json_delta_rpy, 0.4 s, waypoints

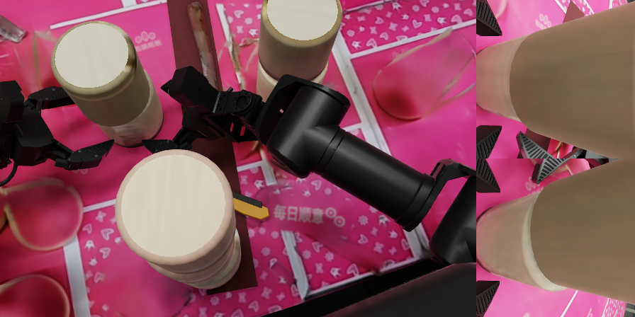R 535 64 49, 47 66 -59, 81 -59 -1, 108. L 554 145 70, 20 -79 -58, -97 -24 -1, 108. Camera 149 36 870, 29 -11 -95, -36 -93 0

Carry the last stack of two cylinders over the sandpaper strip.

{"right": {"position": {"x": 16.2, "y": 18.4, "z": 0.1}, "rotation": {"roll": -0.2, "pitch": -0.4, "yaw": 0.2}}, "left": {"position": {"x": 7.9, "y": -23.3, "z": 1.5}, "rotation": {"roll": 0.1, "pitch": -0.1, "yaw": 0.2}}}
